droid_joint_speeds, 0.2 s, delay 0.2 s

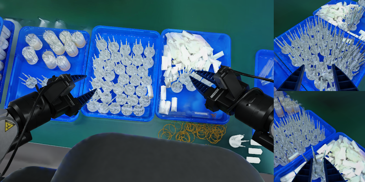R joints 2 -54 18 -111 88 -32 32, 363 -149 168, 50 70 -50, 81 -58 0, 18. L joints 23 38 -6 -120 -107 -36 -34, 305 166 137, 60 -60 -53, -71 -70 0, 48. Camera 128 -7 931, 22 3 -98, 13 -99 0

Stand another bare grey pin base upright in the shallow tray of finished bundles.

[-0.32, 0.68, 0.26, -0.03, 1.17, -0.37, 0.86, 0.88, -0.52, -0.26, -0.25, 0.10, -0.49, -0.30, -0.37, 0.53]
